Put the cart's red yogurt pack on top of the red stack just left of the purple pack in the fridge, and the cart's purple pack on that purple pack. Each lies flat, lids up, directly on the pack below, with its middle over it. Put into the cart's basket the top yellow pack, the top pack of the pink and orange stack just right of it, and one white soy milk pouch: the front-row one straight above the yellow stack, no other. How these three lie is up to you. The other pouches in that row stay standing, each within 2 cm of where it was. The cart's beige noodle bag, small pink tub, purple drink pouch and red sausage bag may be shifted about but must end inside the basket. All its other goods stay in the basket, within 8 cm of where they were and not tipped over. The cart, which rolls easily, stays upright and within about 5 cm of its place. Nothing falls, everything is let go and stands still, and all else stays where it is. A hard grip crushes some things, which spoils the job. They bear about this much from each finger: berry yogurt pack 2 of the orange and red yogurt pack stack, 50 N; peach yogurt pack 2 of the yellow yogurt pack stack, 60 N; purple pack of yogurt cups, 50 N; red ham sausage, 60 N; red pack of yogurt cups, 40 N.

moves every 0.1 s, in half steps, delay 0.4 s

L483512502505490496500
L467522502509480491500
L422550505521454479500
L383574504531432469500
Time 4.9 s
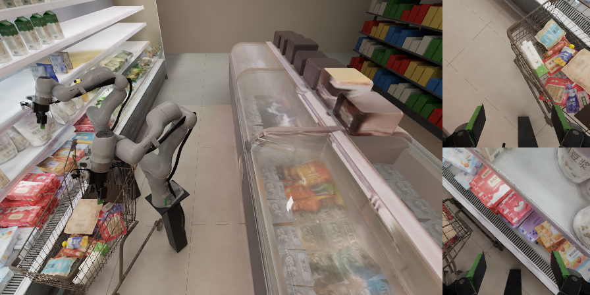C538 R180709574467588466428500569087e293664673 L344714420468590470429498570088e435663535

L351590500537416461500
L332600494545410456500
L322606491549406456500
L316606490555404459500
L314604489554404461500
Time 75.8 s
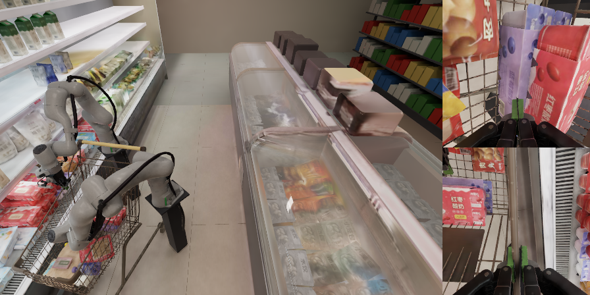C538 R236782497497600501400497508010e243647593 L283845465520576562503436577000e353709422

R494500465 L518464512511500497500
R494500465 L517466511511500497500
R494500465 L516466513511500497500
R494500465 L516466513511502497500
R494500465 L515468510511502497500
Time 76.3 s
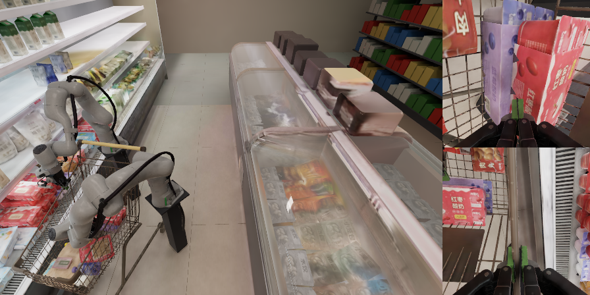C538 R236782497497600501400497508010e243647593 L285840469520573566502433574000e355706421

R494500465 L512472507508502498500
R494500465 L510476503508500498500
R494500465 L510480503507500499500
R494500465 L508480502507500499500
R494500465 L508482502507500499500
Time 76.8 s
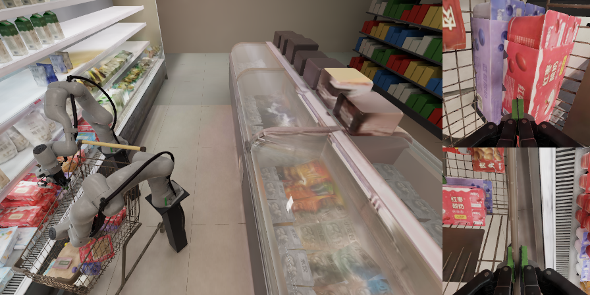C538 R236782497497600501400497508010e243647593 L286837471521571567501431572000e356705421

R494500465 L508482502507500499500
R494500465 L507486499
R494500465 L508490498
R494500465 L506498497
R494500465 L504502497
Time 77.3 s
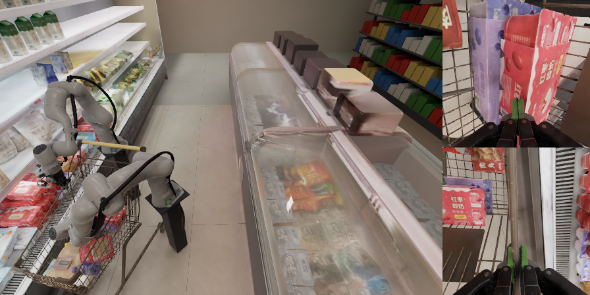C538 R236782497497600501400497508010e243647593 L286836471520570568501430571000e357704421

R494500465 L502504501
R494500465 L499504502
R494500465 L498504503
R494500465 L496504503
R494500465 L497504501
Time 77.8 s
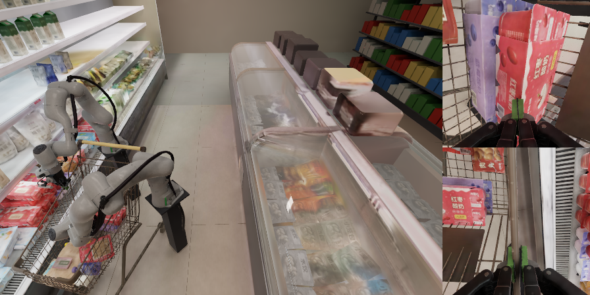C538 R236782497497600501400497508010e243647593 L287834471520569570501429570000e357702421

R494500465 L496504500
R494500465 L497502498
R494500465 L495502497
R494500465 L495502497
R494500465 L495502497
R494500465 L495502497
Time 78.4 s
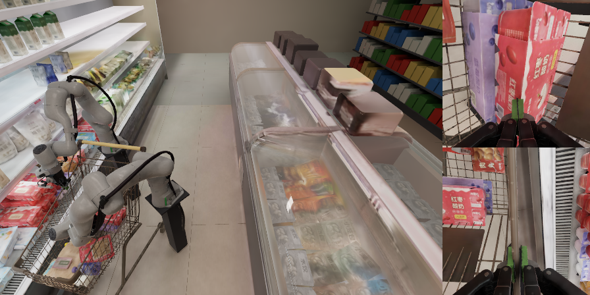C538 R236782497497600501400497508010e243647593 L288834471521569570501429570000e357702421

R494500465 L495502497
R494500465 L495502497
R494500465
R494500465
R494500465
R494500465 L499502502500500500540
R494500465 L501502503500500500540
R494500465 L500500500500500500540
R494500465 L500500500500500500540
R494500465 L500500500500500500533
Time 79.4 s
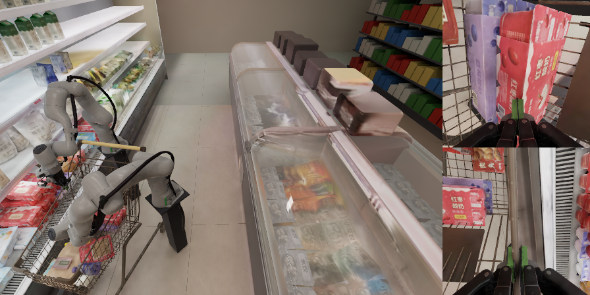C538 R236782497497600501400497508010e243647593 L287834471521569569501429570002e356702422

R494500465 L500500500500500500521
R494500465 L500500500500500500509
R494500465
R494500465
R494500465
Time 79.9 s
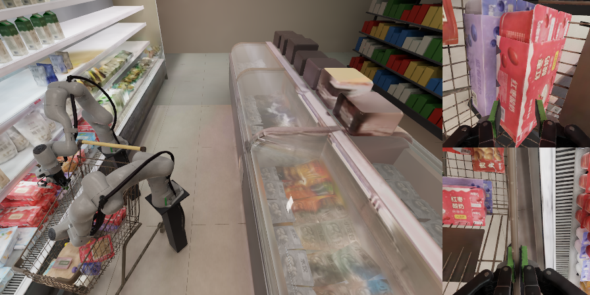C538 R236782497497600501400497508010e243647593 L287834471521569569501429570054e356702422

R494500465
R494500465
R494500465
R494500465
R494500465 L500508504503500499500
R494500465 L501516507
R494500465 L501524514505500498500
R494500465 L500530521508498498500
R494500465 L498528529507498499500
R494500465 L499524531506498501500
R494500465 L498518533506498501500
R494500465 L499512531
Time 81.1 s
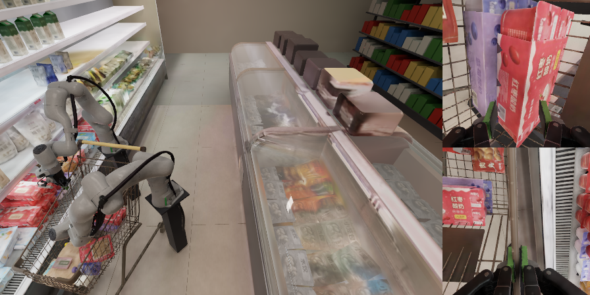C538 R236782497497600501400497508010e243647592 L288836472522569569501429570059e356703422

R494500465 L499508531
R494500465 L500506532
R494500465 L504504534
R494500465 L508502534
R494500465 L510502535
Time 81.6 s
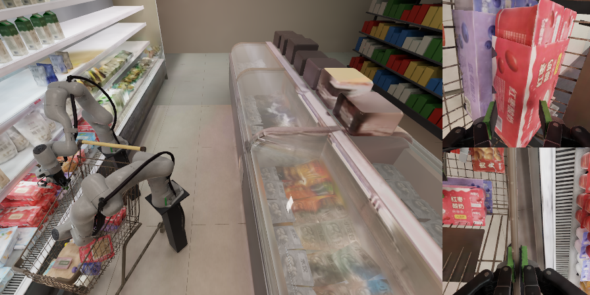C538 R236782497497600501400497508010e243647592 L288838476522567571500427568059e354706422

R494500465 L510500531
R494500465 L511500529
R494500465 L512498532
R494500465 L513498535
R494500465 L514498533
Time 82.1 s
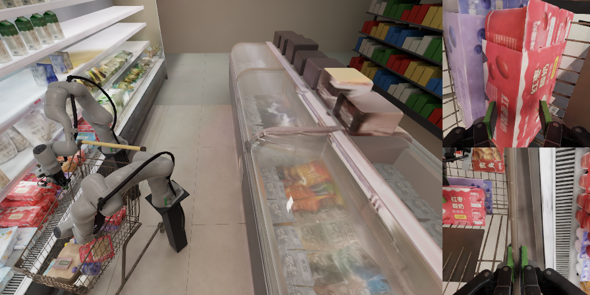C538 R236782497497600501400497508010e243647592 L289839480522567571501427568059e354706422

R494500465 L514498533
R494500465 L514496533
R494500465 L514496533
R494500465 L514496533
R494500465 L514496533
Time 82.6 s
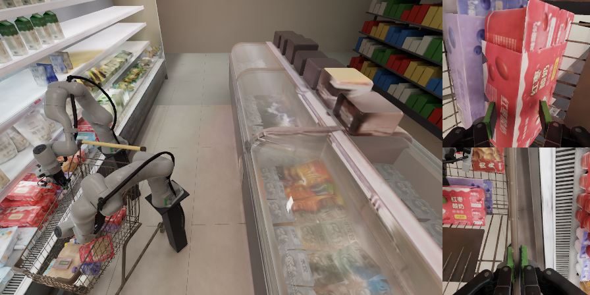C538 R236782497497600501400497508010e243647592 L288839480521567571501427568059e354706423

R494500465 L514496533
R494500465 L514496533
R494500465 L516498541501498498500
R494500465 L518500551498500499500
R494500465 L520502566496500500500
R494500465 L523504582494500499500
R494500465 L526494590487502499500
R494500465 L529482596481504501500
R494500465 L533470598476508503500
R495500463 L539458599475508504500
R496500461 L545450596474508506500
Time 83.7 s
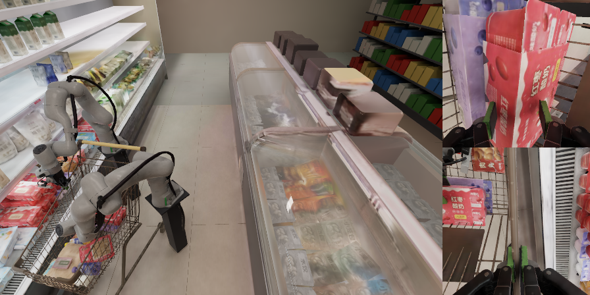C538 R236782497497600501400497508010e243647592 L288840480519571568502431572059e353702424

R496500461 L550452592473508508500
R497500460 L555456587472508510500
R497500460 L560456590471508511500
R497500460 L565458593470508509500
R497500460 L569460595470508509500
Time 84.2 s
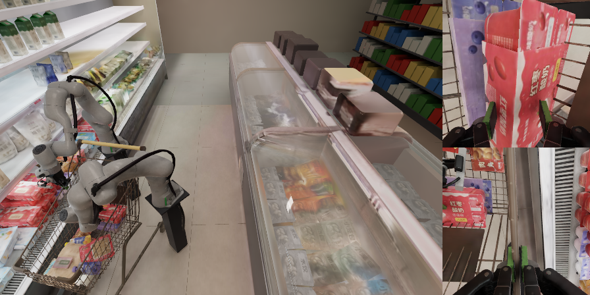C538 R236782498497600502400497508010e243647592 L288836483513584552507447584059e350689431

R497500460 L574464598470508504500
R497500460 L578470598470506501500
R497500460 L579476601471506498500
R497500460 L582482600472506496500
R497500460 L582486600479506493500
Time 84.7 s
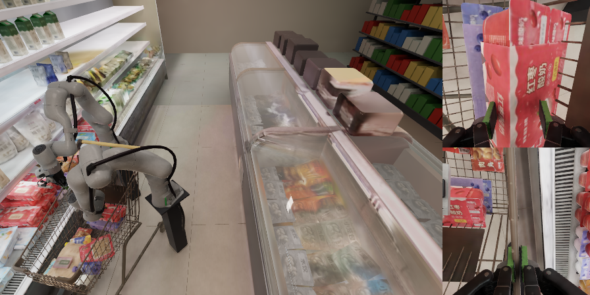C538 R236782498497600502400497508010e243647592 L289831484502595532513468594059e346674446

R497500460 L582490600484504491500
R495500459 L582492600489504491500
R496500457 L581498597493504492500
R496500457 L576508594498504492500
R496500457 L565506577499504493500e499492543
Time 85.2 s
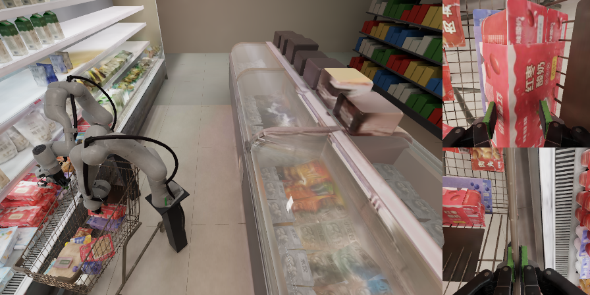C538 R236782498497600503400497508010e243647592 L290825487498599511515490598059e341663468

R496500457 L568508576499500493500
R496500457 L565508573499500493500
R496500457 L562508562500502491500
R496500457 L557512554499502493500
R496500457 L550516537501502494500
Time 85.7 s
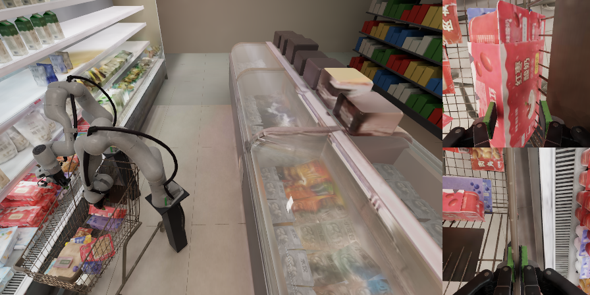C538 R236782498497600503400497508010e243647592 L292822493498600505515495599059e342659479

R496500457 L544518524501500494500
R496500457 L529516514
R496500457 L523518513
R496500457 L500500500500500500500
R496500457
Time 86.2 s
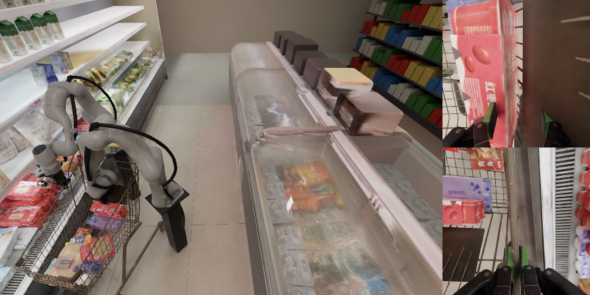C538 R236782498497600503400497508010e243647592 L297822501500600505517496599058e342658484

R496500457
R496500457
R496500457 L504502500
R496500457 L504502500
R496500457 L504502500
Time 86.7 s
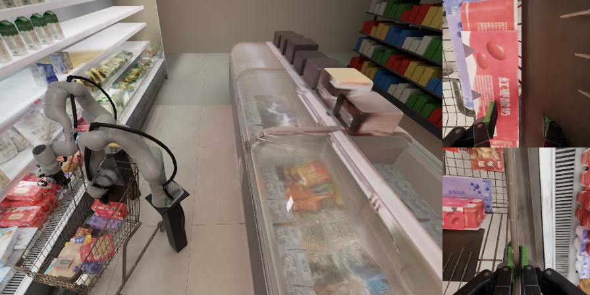C538 R236782498497600503400497508010e243647592 L297822501500600504516496599059e342658484

R496500457 L503502502
R496500457 L503502502
R496500457 L503502504
R496500457 L503502502
R496500457 L503502502
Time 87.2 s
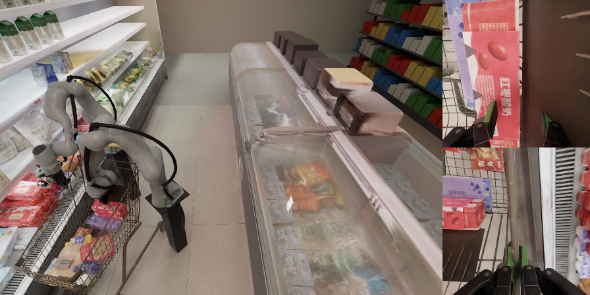C538 R236782498497600503400497508010e243647592 L297822501500600504516496599059e342658484

R496500457 L504502500
R496500457 L504502500
R496500457 L503502499
R496500457
R496500457
R496500457
R496500457
R496500457496500500540 L500494496
R496500457496500500540 L498488492
R496500457496500500540 L498484487
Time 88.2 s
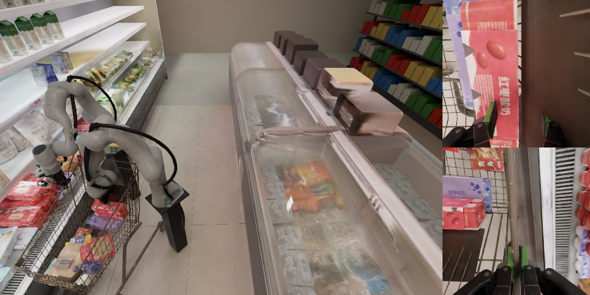C538 R236782498497600503400497508010e243647592 L297822501500600504516496599059e343658483

R497504464498500499540 L497480485
R497512480500500500540 L495474484
R498516495503500499540 L495470484
R499512502502500501531 L495470484
R497504505502500501519 L495472484496506503500
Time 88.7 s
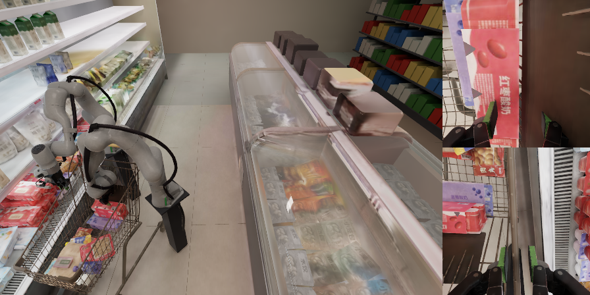C538 R236780493497600500400497508043e243648591 L298822501501600505515495599059e343658482

R497496505499500502507 L498476487496506503500
R498492503 L500480491497506501500
R500492504 L502482492
R500492504 L502482492
R500492504 L500482491
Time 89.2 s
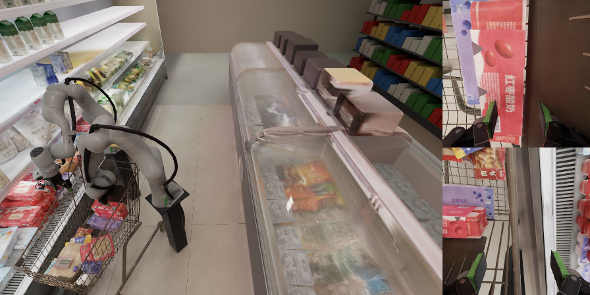C538 R236783492498600501400498508087e242650589 L297820499500600506514494599059e344657480

R500492504 L499482493
R499492506 L503486495
R501494507 L505492498
R501496507 L506496501
R501500510 L503502502
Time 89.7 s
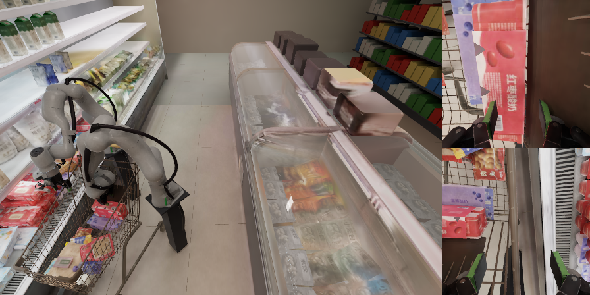C538 R236783492498600501400498508087e242650589 L297820499501600505516495599059e345656480

R501502510 L501504503
R501502507 L498504503
R500500504 L496504503
L496504503
L496504503
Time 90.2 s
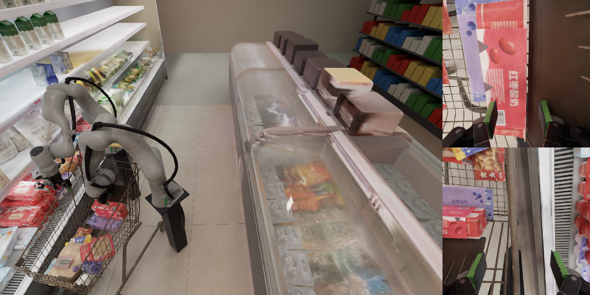C538 R235781492497600500400497508087e242649589 L297818498500600504517496598059e347654481

L496504503
L496504503
L496504503
L496504503
L496504503
L496504503
L496504503
L496504503
L496504503
R501492503 L489508496499500493529
R501484507 L478512490499502486529
R499460518499500497500 L463520480497504476528
R500438530 L452526471497504469516
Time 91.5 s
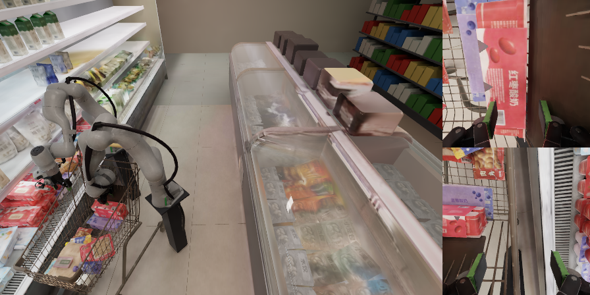C538 R236781493497600500400497508087e242649590 L297818498500600504517496599058e347655481

R489418540501500494500 L457536474498502474500
R481408547502500492500 L468546484501502482500
R487426541503498490500 L483544493501500489500
R477432538503496490500 L496542495502500492500
R469438535503496490500 L499538493
